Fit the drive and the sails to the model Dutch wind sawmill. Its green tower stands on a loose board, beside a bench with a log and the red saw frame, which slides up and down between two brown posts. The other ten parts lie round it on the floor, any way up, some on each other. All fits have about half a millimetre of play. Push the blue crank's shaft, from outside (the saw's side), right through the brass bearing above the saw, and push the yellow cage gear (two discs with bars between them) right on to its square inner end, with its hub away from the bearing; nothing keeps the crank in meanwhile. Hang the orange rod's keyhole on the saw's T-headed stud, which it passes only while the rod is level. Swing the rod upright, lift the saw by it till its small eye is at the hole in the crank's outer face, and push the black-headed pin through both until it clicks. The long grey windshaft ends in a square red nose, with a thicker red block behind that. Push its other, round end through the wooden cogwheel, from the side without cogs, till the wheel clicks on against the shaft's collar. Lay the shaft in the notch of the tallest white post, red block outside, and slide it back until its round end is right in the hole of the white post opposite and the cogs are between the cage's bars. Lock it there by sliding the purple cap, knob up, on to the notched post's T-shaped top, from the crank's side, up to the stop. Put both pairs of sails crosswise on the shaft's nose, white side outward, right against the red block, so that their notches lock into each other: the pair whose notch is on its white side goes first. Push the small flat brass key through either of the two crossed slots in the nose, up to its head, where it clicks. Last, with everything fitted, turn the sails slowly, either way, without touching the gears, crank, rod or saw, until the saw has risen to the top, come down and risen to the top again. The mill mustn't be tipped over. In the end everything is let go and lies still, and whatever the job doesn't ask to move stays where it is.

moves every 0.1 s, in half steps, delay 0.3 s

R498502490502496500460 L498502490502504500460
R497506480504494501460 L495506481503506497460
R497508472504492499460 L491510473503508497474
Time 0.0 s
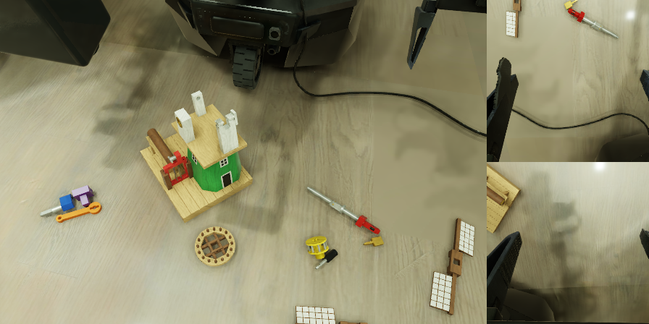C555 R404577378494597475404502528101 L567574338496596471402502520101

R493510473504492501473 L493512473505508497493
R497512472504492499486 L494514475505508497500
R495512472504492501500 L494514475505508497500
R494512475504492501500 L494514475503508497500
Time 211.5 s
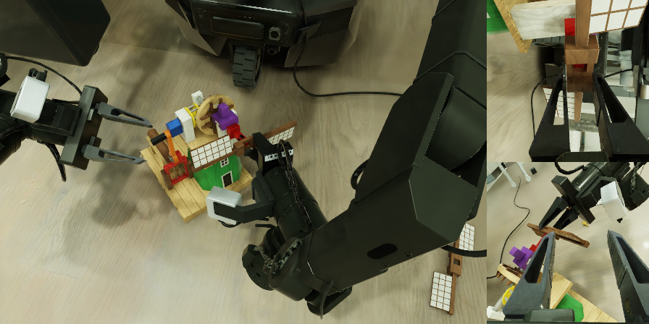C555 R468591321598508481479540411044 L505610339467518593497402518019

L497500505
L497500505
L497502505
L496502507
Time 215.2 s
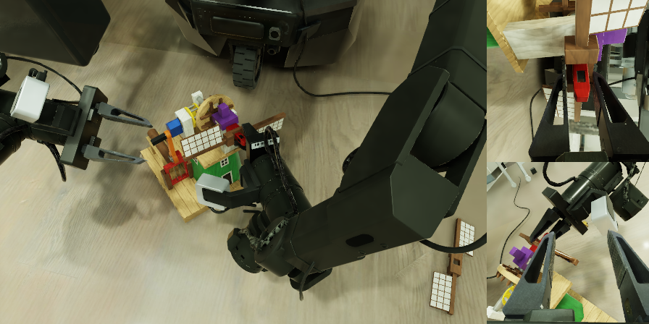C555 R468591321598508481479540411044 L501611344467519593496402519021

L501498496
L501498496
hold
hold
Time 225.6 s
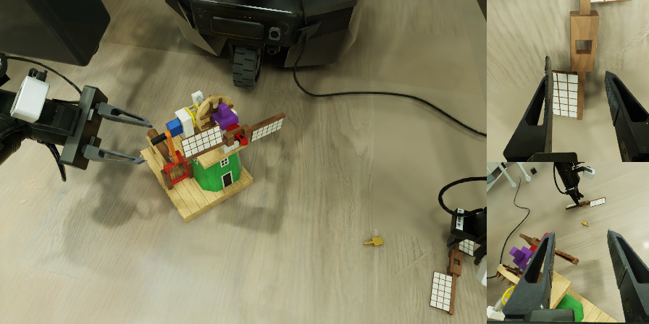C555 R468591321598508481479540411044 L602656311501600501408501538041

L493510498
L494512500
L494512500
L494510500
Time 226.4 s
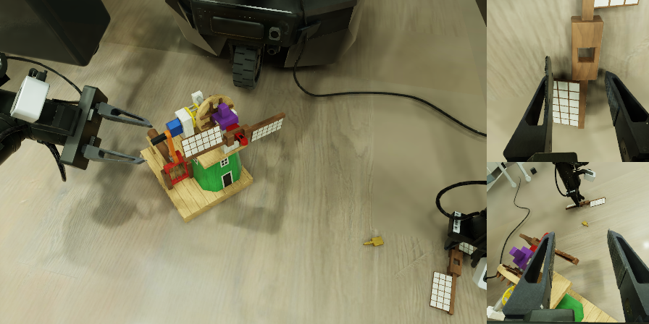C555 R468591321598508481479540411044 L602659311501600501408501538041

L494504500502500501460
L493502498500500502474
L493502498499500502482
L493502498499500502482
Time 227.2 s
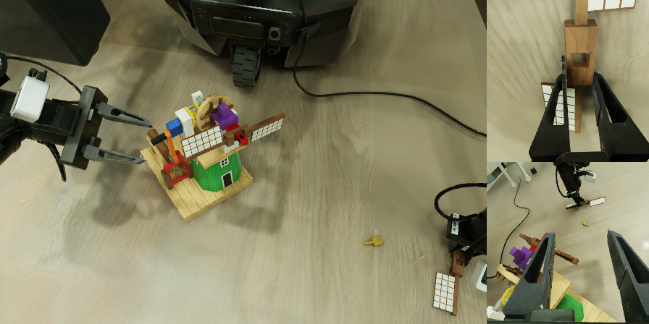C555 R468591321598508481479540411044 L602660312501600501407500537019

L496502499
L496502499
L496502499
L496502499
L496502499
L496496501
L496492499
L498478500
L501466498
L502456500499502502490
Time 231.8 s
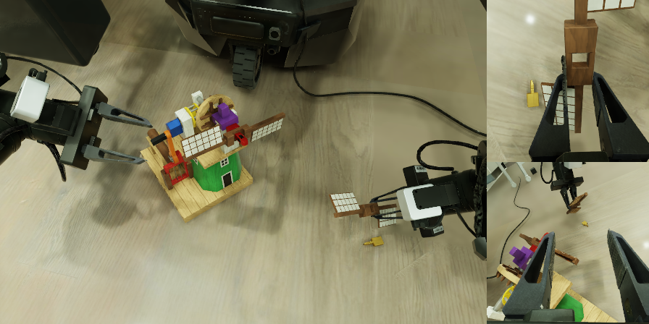C555 R468591321598508481479540411044 L555634321435573520484461591019

L476488504499512513490
L474486502499512513490
L476488504499512511490
L476488502497514511490
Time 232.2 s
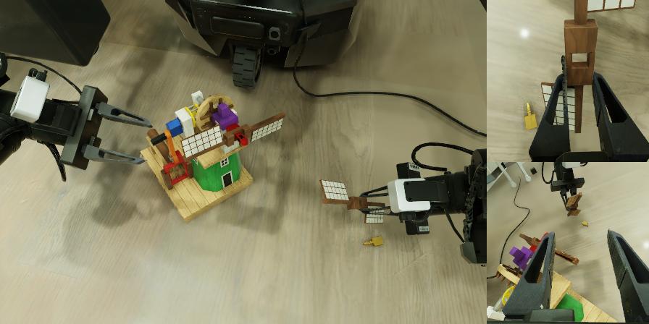C555 R468591321598508481479540411044 L549631322430566526499461592019

L476488504497514513490
L476488502499514513490
L476490504499512513490
L476490504499512511490
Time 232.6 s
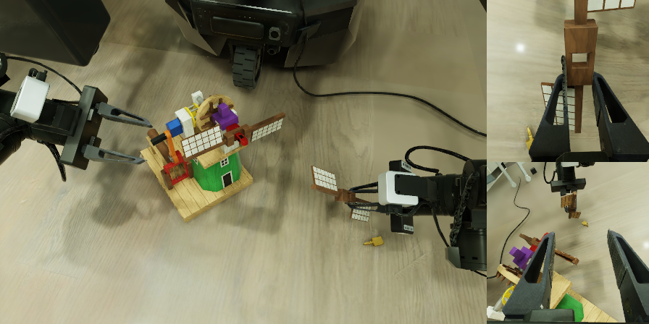C555 R468591321598508481479540411044 L544629323427561532510463593019

L477488506499512513490
L474488504497514513490
L478490503499514511490
L476490504499514511490
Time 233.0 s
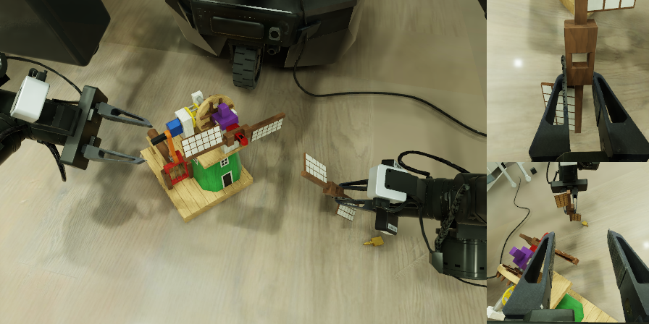C555 R468591321598508481479540411044 L539627324425554538522466591019

L477490506499514511490
L475490508499514513490
L479492505499512513490
L479492505499512511490
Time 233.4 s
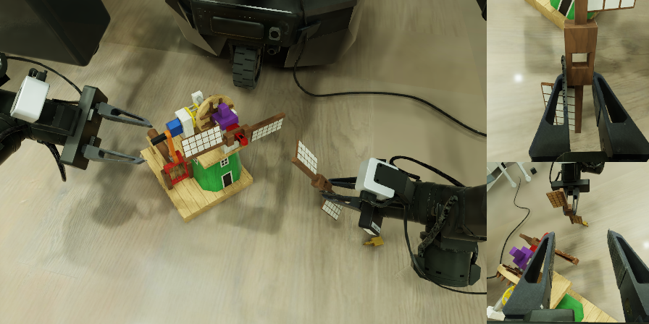C555 R468591321598508481479540411044 L533625325424548545534471589019

L479492505499514511490
L475490506499514513490
L477492506499514511490
L479490507499514511490
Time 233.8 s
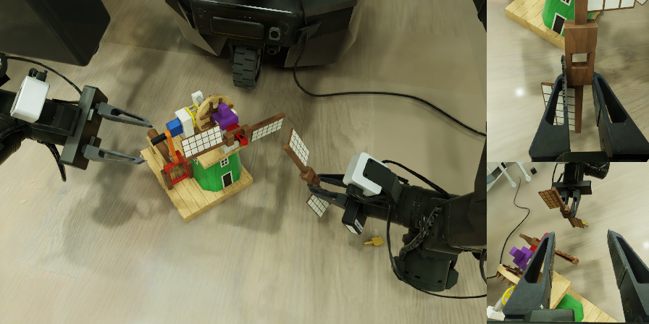C555 R468591321598508481479540411044 L528622326425541551545476586019

L479490505499514513490
L477490506499514513490
L477492506499514511490
L477490506497514511490
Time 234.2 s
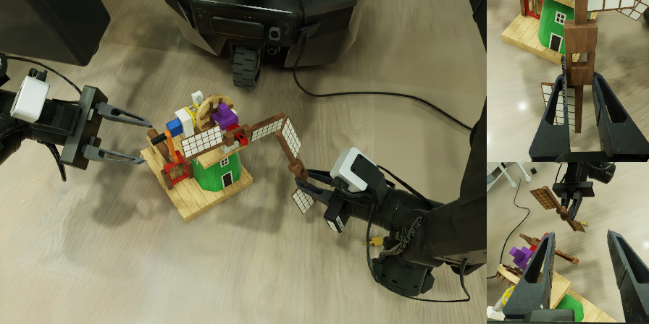C555 R468591321598508481479540411044 L523620327427535558555481581019

L477490506497514513490
L477490506499514513490
L479492505499514511490
L479492505499512511490
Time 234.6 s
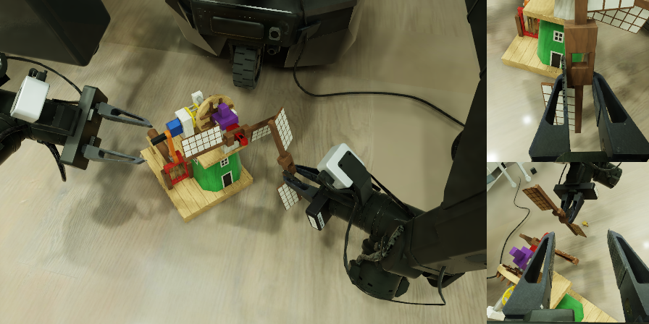C555 R468591321598508481479540411044 L517618329430529565566489575019

L479492505499512511490
L481492507499512511490
L483494504499512511490
L486494503500510508490
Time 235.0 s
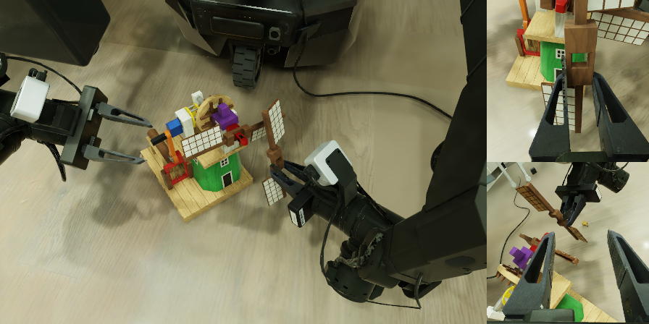C555 R468591321598508481479540411044 L513616330434525571572495569019

L492498502499506504490
L495498503499506504490
L495498503499506504490
L491498504499506504490
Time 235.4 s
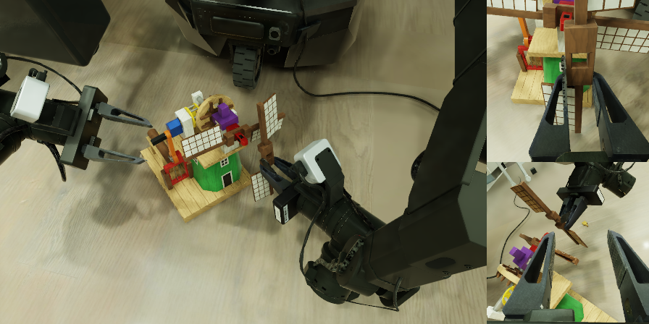C555 R468591321598508481479540411044 L509615330437521574576500565020

L493498504499506504490
L493496504499506504490
L495498503500506502490
L497498503500504502490
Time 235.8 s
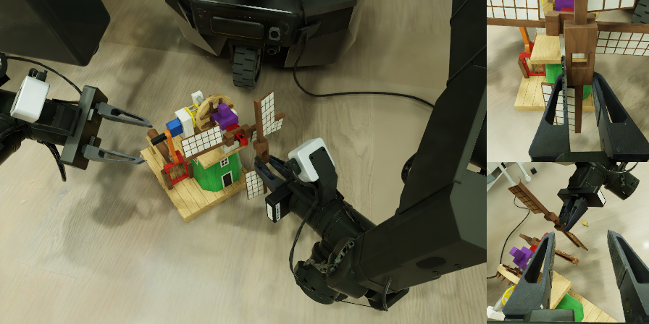C555 R468591321598508481479540411044 L507614331439520577579504562020

L499500502499504502490
L499500504
L497500505500502502490
L500500506
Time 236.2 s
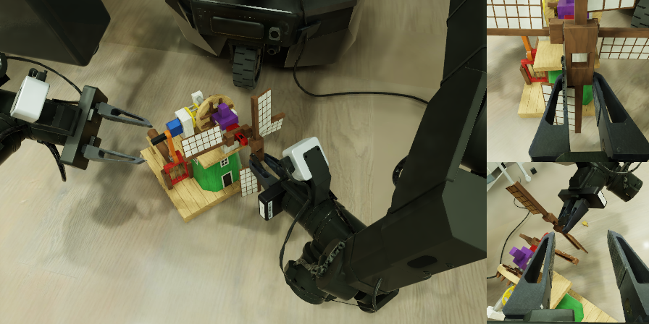C555 R468591321598508481479540411044 L505613332441519578580506559020

L500502506500504502490
L499500504
L497502505
L500502506
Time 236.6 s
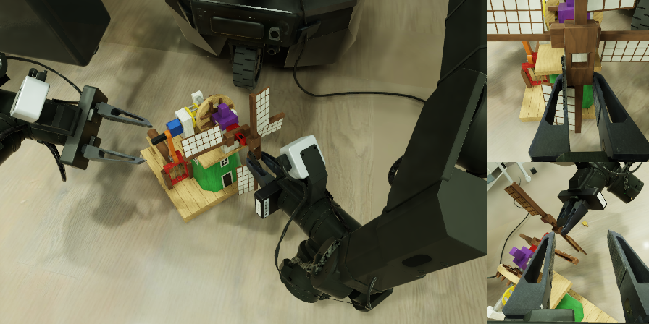C555 R468591321598508481479540411044 L504613332442518579581507558020

L500502506
L501502506
L501502506
L503502505
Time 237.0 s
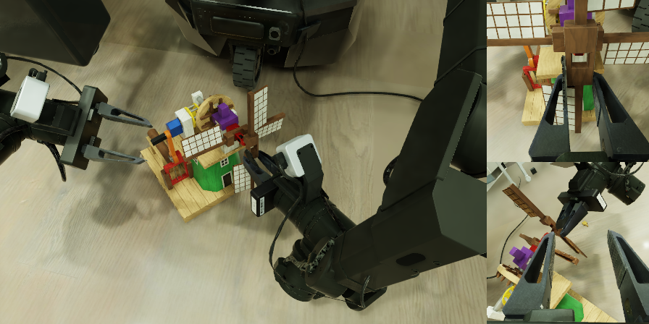C555 R468591321598508481479540411044 L503613333442518579581509558020

L503502505
L505502503
L504502501
L506502500
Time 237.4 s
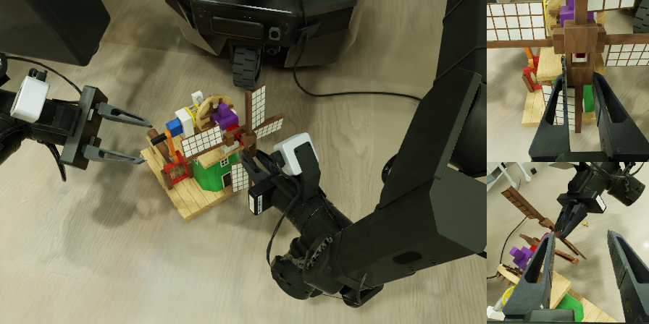C555 R468591321598508481479540411044 L502613334442517579581509558020

L506502500
L504502501
hold
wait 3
L500502500
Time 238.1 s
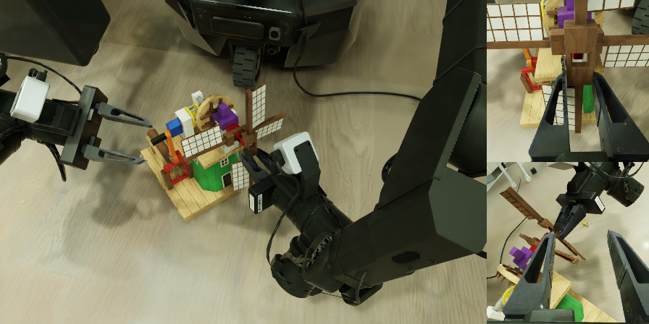C555 R468591321598508481479540411044 L502613334442517580582508557020

L498506500498502500490
L498506500
L497504503
L494506501498502499490
L494506501
L494500501
L496498501
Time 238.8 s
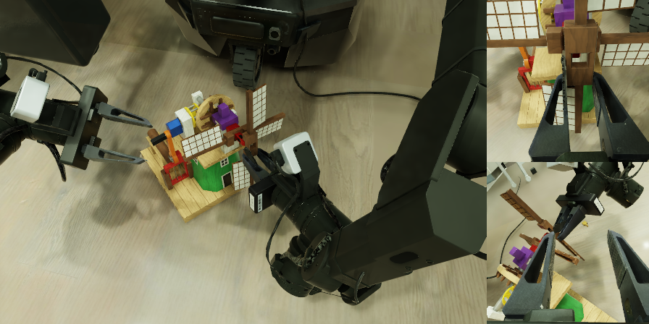C555 R468591321598508481479540411044 L503615335444519581583507556020

hold
hold
hold
hold
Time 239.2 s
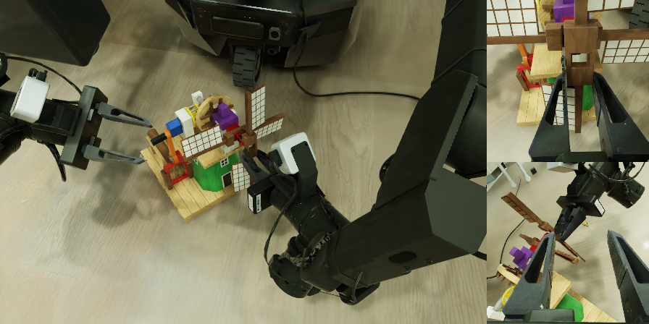C555 R468591321598508481479540411044 L502615335444519581583508556020

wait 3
L498502500
hold
L498502500
L497502503
L497502503
L497502503
L497502505
L496502507
L496502507
